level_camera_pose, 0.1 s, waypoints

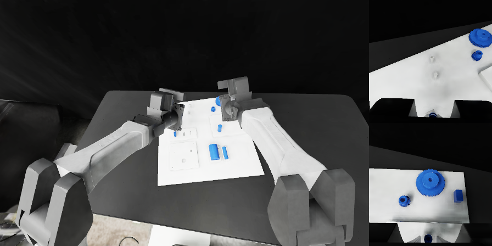R 119 558 385, -7 74 67, 99 0 10, 24. L -89 550 364, 30 68 67, 92 -1 -40, 11. Camera 598, -10 83 55, 99 12 0
R530640346493574567599500510024 L478638341530568567592499460011

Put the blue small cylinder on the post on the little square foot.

R530640346493575566599500511025 L477640340527570566592500461000
